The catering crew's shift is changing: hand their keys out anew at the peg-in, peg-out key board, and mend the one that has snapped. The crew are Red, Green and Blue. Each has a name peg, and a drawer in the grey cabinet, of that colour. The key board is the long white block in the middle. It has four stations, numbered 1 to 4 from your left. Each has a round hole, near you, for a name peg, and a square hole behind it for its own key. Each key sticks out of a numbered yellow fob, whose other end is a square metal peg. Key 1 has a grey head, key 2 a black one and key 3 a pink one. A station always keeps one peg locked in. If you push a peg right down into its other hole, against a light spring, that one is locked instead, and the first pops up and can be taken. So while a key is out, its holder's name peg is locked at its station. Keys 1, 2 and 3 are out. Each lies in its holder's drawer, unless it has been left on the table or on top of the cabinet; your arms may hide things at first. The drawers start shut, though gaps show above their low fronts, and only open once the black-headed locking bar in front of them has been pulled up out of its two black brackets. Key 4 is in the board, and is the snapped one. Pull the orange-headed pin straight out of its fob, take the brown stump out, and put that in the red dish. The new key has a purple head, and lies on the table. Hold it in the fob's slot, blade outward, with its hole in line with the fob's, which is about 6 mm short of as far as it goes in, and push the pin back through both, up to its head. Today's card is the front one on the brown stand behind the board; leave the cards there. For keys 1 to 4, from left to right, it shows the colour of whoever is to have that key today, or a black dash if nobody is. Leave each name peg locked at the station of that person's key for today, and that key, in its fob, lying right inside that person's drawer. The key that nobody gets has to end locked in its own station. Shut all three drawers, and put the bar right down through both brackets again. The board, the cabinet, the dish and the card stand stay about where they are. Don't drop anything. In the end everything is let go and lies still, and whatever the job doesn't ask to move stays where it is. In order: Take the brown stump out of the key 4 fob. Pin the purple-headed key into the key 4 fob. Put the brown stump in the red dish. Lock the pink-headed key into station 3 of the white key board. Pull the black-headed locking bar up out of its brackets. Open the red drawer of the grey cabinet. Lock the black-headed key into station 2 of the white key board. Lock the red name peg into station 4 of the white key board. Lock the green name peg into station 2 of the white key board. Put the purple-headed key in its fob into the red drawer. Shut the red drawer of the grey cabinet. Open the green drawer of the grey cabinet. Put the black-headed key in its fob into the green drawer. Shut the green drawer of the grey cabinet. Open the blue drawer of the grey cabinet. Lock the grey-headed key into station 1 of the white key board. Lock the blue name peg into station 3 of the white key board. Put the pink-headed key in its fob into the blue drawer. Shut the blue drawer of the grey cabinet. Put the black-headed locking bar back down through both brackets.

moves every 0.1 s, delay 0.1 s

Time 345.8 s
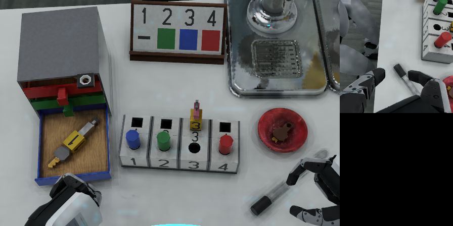C560 R548677316431572504497491600034e579625245 L452694324474575561588492547040e421631271

L500488513499484482500
L502488514498484482500
L501488514498484482500
L503487514499484482500
L502487515499484482500
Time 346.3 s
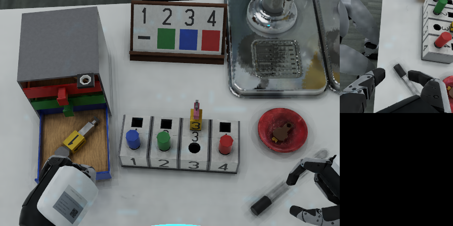C560 R548677316431572504497491600034e579625245 L451690330479583551568475569040e422632271

L503486516500485482500
L502485516499484482500
L502484517500484482500
L503484517500484482500
L502484517500484483500
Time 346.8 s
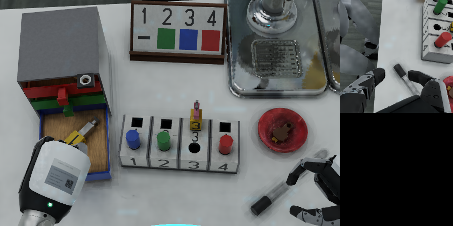C560 R548677316431572504497491600034e579625245 L451686336489590543540465585040e422634272

L502488515501485483500
L501493512501485483500
L500496510501484483500
L499495511502484483500
L498495511502484483500e509521495
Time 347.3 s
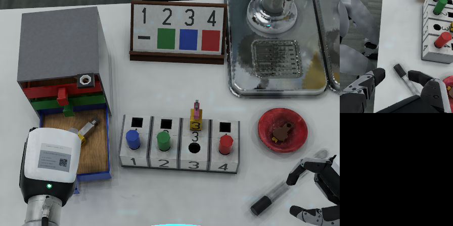C560 R548677316431572504497491600034e579625245 L451686340501593537508463593040e425639274

L498496511502484483500e510521495
L497492513503483484500
L495490515504483485500
L493493512502483485500
L494494511502483484500
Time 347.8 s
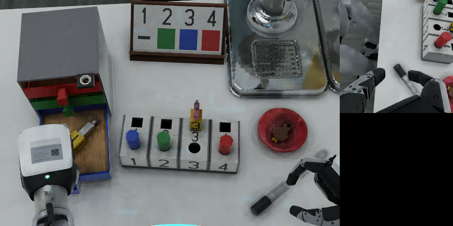C560 R548677316431572504497491600034e579625245 L451689342516592535474469592040e429648273

L494495511502483484500
L493494511502482485500
L492494512502482485500
L492494511502482485500e519516504
L491493512503482486500
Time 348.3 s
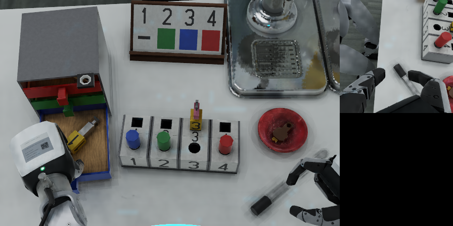C560 R548677316431572504497491600034e579625245 L451692344529589536445485582040e436655275

L489490513504482487500
L487492512503482487500
L488493511503482487500
L490491510503488493500
L490489507504493499500
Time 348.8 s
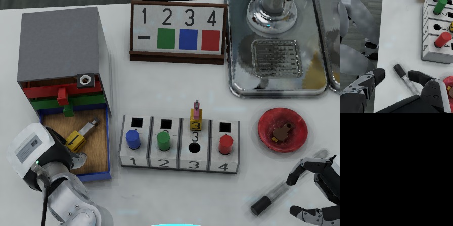C560 R548677316431572504497491600034e579625245 L450693347540582542424504565040e446661276

L492489505504498502500
L496489505504500502500
L497491505504500502500
L498491505504500502500
L499492505503500502500
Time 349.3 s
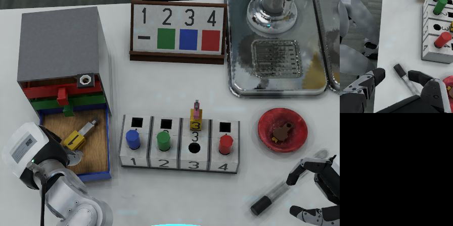C560 R548677316431572504497491600034e579625245 L448692348539581544422504562040e447662277

L499494503
L500497501
hold
hold
hold
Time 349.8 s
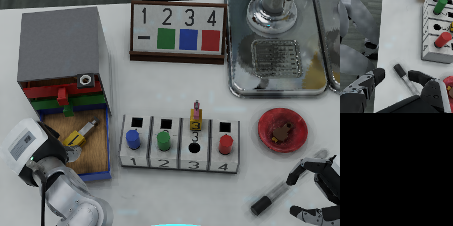C560 R548677316431572504497491600034e579625245 L448690349538580546422501562040e448662277

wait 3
L499506506
L499511512500501500500
L497510510
L496505505
L498508501
L500513500e514507491
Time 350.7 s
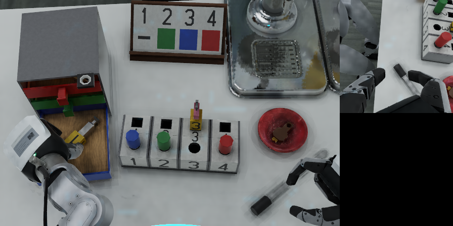C560 R548677316431572504497491600034e579625245 L448693352538580546422501563040e451664276

L499514500e515508490
L497509502
L496506503
L499505502
L501507501
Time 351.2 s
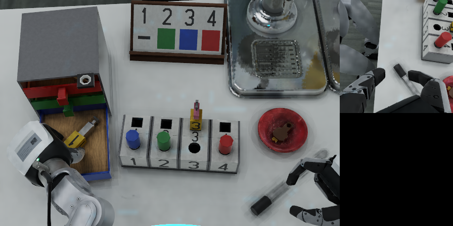C560 R548677316431572504497491600034e579625245 L447698351538580546422501563040e455666273

L502508500
L502509500
L502507500
L502504501
L503502501
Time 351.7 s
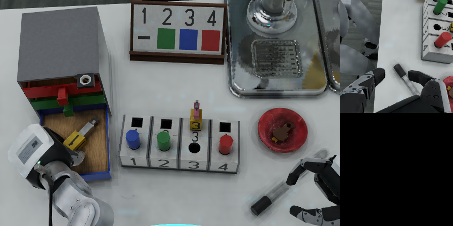C560 R548677316431572504497491600034e579625245 L447701351538581546422501563040e456666272

L503502500500501499460
L503501501500501499460
L503501501500501499480
L503501500500500499479
L503501500500501499479
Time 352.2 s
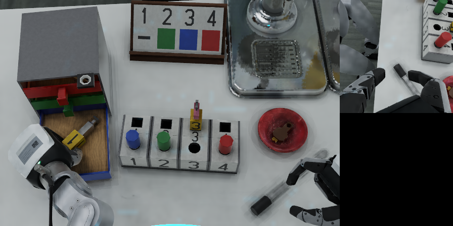C560 R548677316431572504497491600034e579625245 L447701352538580546422501563026e456666272

L502501500
hold
hold
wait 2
L501494497502502500490
L501488494504505500490
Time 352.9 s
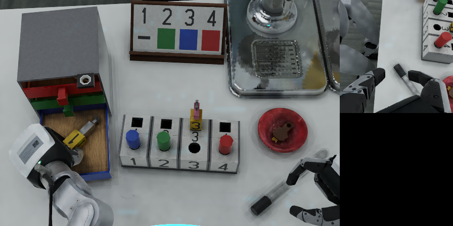C560 R548677316431572504497491600034e579625245 L448701351539580546423501563026e456666271

L500478491506508501490
L501469491509510502490
L519459501509511505490
L536455510508511508490
L537457513509511513490
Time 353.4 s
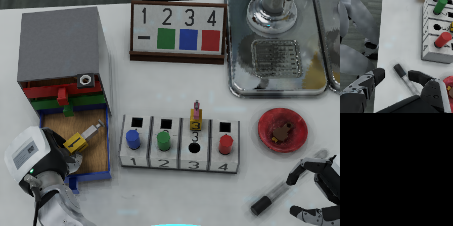C560 R548677316431572504497491600034e579625245 L452692348544578545432496573026e451665265

L531463509509511516490
L525470507508512517490
L523471508509513518490e502500506
L519474508509513518490e501500501
L518475508510514518490
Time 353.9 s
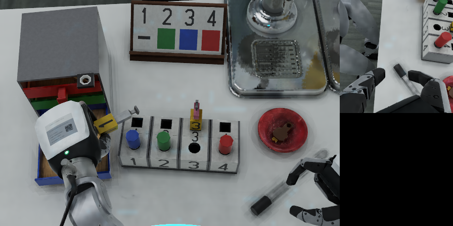C560 R548677316431572504497491600034e579625245 L466681351538581544449479584026e450664272

L516476508510514518490
L517476508510514517490
L516475508511514517490
L515477508511514517490
L514478508511515516490
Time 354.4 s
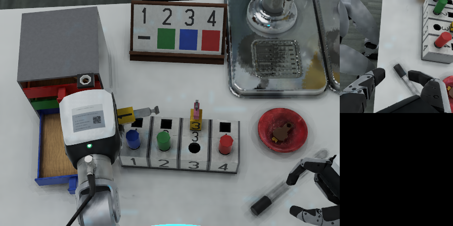C560 R548677316431572504497491600035e579625245 L475674353527585545481459589026e447663274

L514478508511515516490
L513480507510515515490
L513482506509515514490
L511482507509515514490
L511482507510515514490
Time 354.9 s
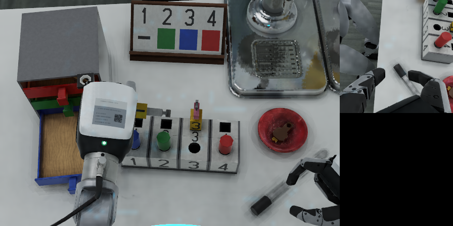C560 R548677316431572504497491600035e579625245 L480670354519586548511449586026e441659275

L511483507510515514490
L510483507510514514490
L506485506508509509490
L501487505506504503490e495492506
L498489505504500500490
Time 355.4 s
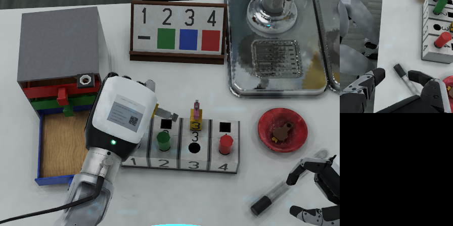C560 R548677316431572504497491600035e579625245 L485667355513584553541447574026e434653278

L496489506504499499490
L497488506505498498490
L496488506505498499490
L495489506504498499490
L496491505503499500490
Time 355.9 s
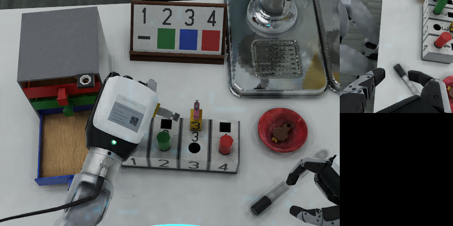C560 R548677316431572504497491600035e579625245 L486666355514583553541446574026e434652279

L497494503
L499498501
hold
hold
hold
L500501506502505505490
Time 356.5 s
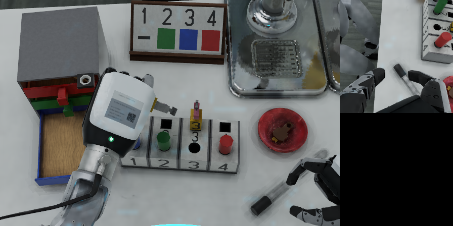C560 R548677316431572504497491600035e579625245 L485664356513582556540444573026e433651279

L499501513505511511490
L499503513506515515490
L500506510506516515490
L500506507506515515490
L499505507506515515490
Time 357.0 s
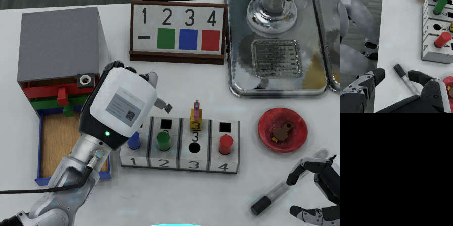C560 R548677316431572504497491600035e579625245 L484664360510578562561446558026e430645281

L498505505506515516490
L498508503505515516490
L498508502505515516490
L497507502505515516490
L496507502505515516490
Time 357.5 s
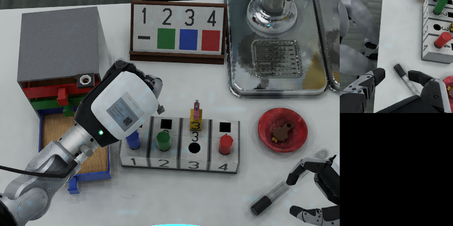C560 R548677316431572504497491600035e579625245 L485665362509572569584457534026e428639283

L495507501505514516490
L494508501506514516490
L493507500506513516490
L491507500506513516490
L491506500506513515490
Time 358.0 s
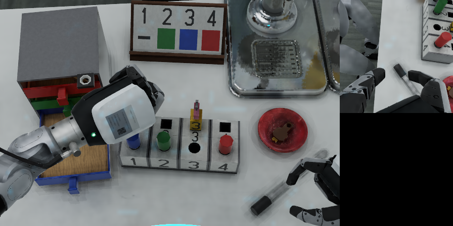C560 R548677316431572504497491600035e579625245 L485666361511565575597476507026e427635286

L491507498506513515490
L490508497505512515490
L491506498503507510490
L492506502501501504490
L493506504
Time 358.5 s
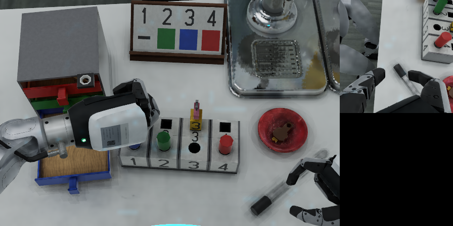C560 R548677316431572504497491600035e579625245 L483669359514561578599496485026e428632289

L493506505e501498504
L494507505e502497504
L494507504499497498490
L493502505499496498490
L493498506500496498490
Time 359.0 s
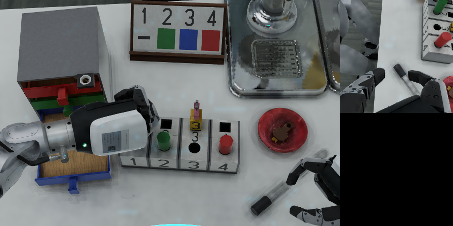C560 R548677316431572504497491600035e579625245 L483673359514561578599498484026e429632290

L494497505499497498490
L494496506500496498490
L494497506499496498490
L494497506499496498490
L495498505500497499490
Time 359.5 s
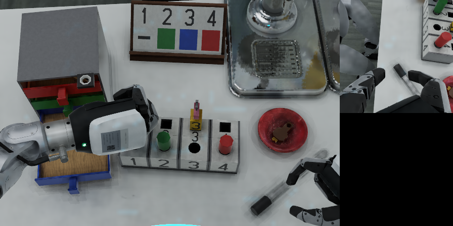C560 R548677316431572504497491600035e579625245 L483673359514561578599497485026e429632290

L496499503
L498499502
hold
hold
hold
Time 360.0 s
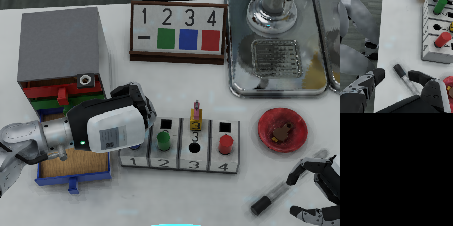C560 R548677316431572504497491600035e579625245 L482673360512561578599497487026e429632290

hold
L501503500
L501507500
L500508500
L499509498
L499508496
L499508495
L500508496
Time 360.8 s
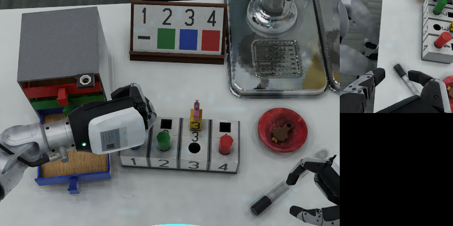C560 R548677316431572504497491600035e579625245 L482674360512560579599496488026e429634290

L500509497e502498504
L502508499e503498506
L501509500
L500507500
L501504499
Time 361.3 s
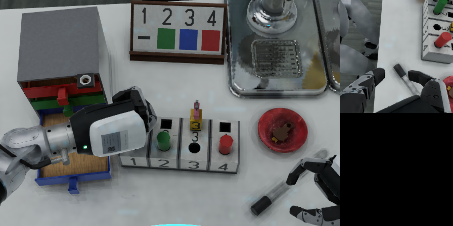C560 R548677316431572504497491600035e579625245 L482677360512560579599497487026e430633291

L501502499
L501502499
L501502499
L501501499
L501501499
L501501499
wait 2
L500505498
L500510497
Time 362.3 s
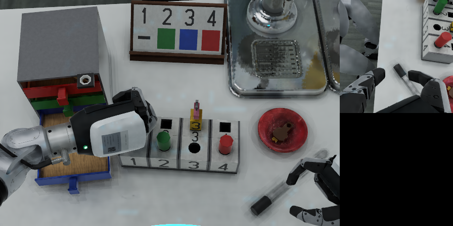C560 R548677316431572504497491600035e579625245 L482677360512560579599497487026e430634292

L499515498
L499517498
L499514498
L500512497
L500511497
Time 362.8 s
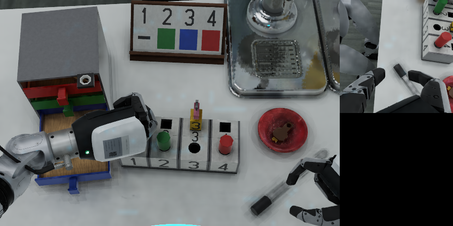C560 R548677316431572504497491600035e579625245 L482682360512560579599496488026e432637292

L499512498
L500513498
L500514497e505503505
L500513497e505502504
L499509497
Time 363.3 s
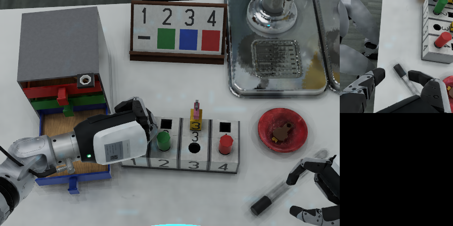C560 R548677316431572504497491600035e579625245 L482685360513559580599496487026e434639293

L499507497
L500505497
L500505497
L500505497
L500505497
L500505497
L500504498
L500504498
L500504498
L500504498
L500504498
L500503498
L500503498
L500503498
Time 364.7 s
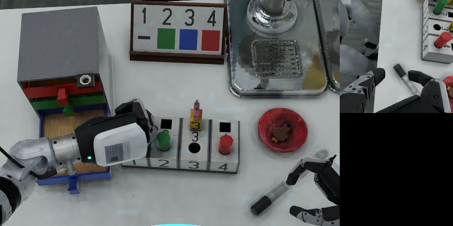C560 R548677316431572504497491600035e579625245 L482686360513559580599496487026e434639293

L500503498
L500503498
L500502499
L500502499
L500502499
L500502499
L500502499
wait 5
L500501499499500500518
L500501499499500500518
L500501499499500500513
L500494503503500499505
L501489506504500499500
L500489506504500499500
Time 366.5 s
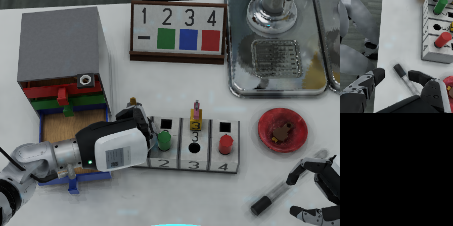C560 R548677316431572504497491600035e579625245 L481690358512563577599497487031e434640293

L500491505503500499500
L500492505503500499500
L500494504
L500495504
L499498502
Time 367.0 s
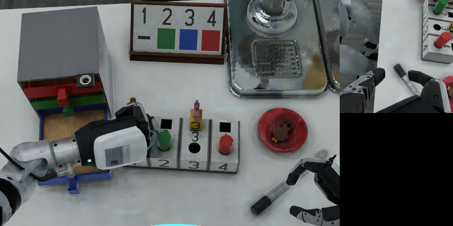C560 R548677316431572504497491600035e579625245 L482688359513561578599496486031e434640293

hold
hold
hold
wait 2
L499495492
L498489485
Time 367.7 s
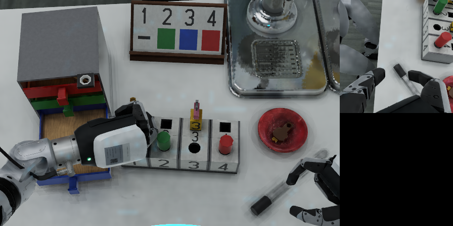C560 R548677316431572504497491600035e579625245 L481687359513560579599496487031e434639293

L501485478
L501485477
L502483479
L505481481
L515478484496497495500
